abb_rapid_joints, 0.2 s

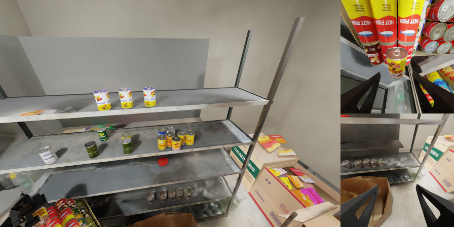R joints 15 -3 -1 62 -3 21 1, 438 -260 -422, 93 -1 -37, -1 -100 2, 89. L joints 21 73 -46 -58 -51 -37 35, 465 790 -179, 14 19 -97, -81 59 -1, 74. Torso joints -115. Base. Camera 148 62 582, 89 1 -46, 1 -100 0
T_ROB_R: MoveAbsJ [15.3,-3.2,-0.8,62.2,-2.6,21.2,1.3], vmax, fine, tool0;
T_ROB_R: g_MoveTo 89.4;
T_ROB_L: MoveAbsJ [20.6,72.6,-45.7,-57.7,-51.3,-36.9,35.0], vmax, fine, tool0;
T_ROB_L: g_MoveTo 74.0;
Set_torso [-115.2];
Set_base [0.0,0.0,0.0];

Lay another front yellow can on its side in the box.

T_ROB_R: g_MoveTo 89.3;
T_ROB_L: MoveAbsJ [19.9,76.1,-45.0,-61.6,-48.0,-36.9,37.6], vmax, fine, tool0;
T_ROB_L: g_MoveTo 75.8;
